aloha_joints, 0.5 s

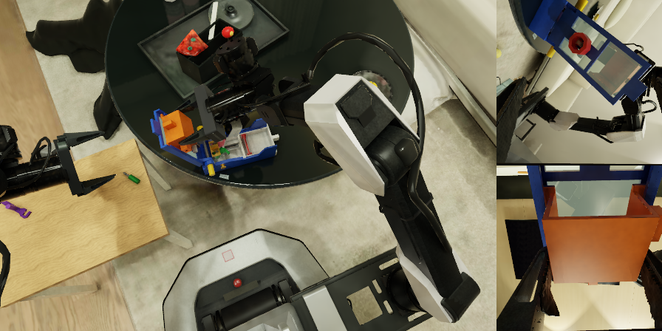R joints 20 140 -96 -7 56 147, 467 -16 201, 12 94 -33, -99 13 0, 60. L joints -5 148 -110 29 -66 -55, 485 150 157, 10 -92 -38, 55 -27 79, 100. Camera 157 -33 742, 31 -13 -94, -39 -92 0
[-0.080, 2.580, -1.913, 0.505, -1.158, -0.954, 0.99, 0.350, 2.439, -1.674, -0.117, 0.982, 2.563, 0.59]

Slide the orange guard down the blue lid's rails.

[-0.080, 2.580, -1.913, 0.505, -1.158, -0.954, 1.00, 0.341, 2.452, -1.621, -0.171, 0.986, 2.551, 0.47]
